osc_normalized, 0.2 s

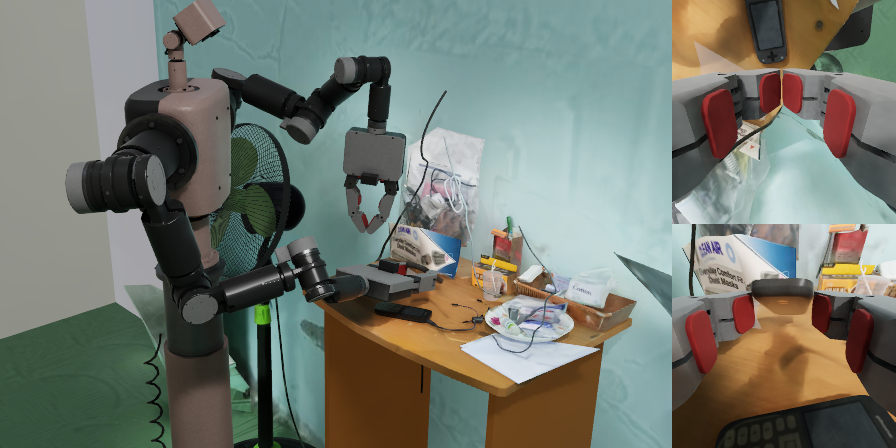R 538 79 65, 47 85 -24, 87 -49 -3, 52. L 406 209 121, -7 4 -100, -98 18 8, 10. Camera 530 -1713 842, -10 93 -34, 99 11 0

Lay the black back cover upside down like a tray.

[0.000, 0.006, -0.072, 0.000, 0.000, 0.000, 0.04, 0.000, 0.000, 0.000, 0.000, 0.000, 0.000, 0.82]
